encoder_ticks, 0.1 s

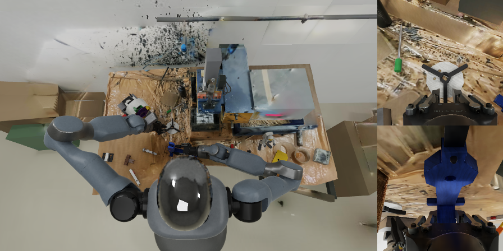R joints -32 43 -45 110 -148 12 13, 310 89 29, 20 85 -49, -97 23 0, 34. L joints 132 44 -61 -105 -84 12 6, 445 132 32, 23 -45 -87, -88 -48 1, 24. Camera -16 -15 1283, 36 1 -93, -1 -100 -1
1684,2533,1532,3303,366,2190,2193,34,3550,2552,1356,849,1091,2183,2113,24

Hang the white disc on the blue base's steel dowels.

1684,2533,1532,3303,366,2190,2193,18,3560,2559,1352,856,1089,2179,2111,25
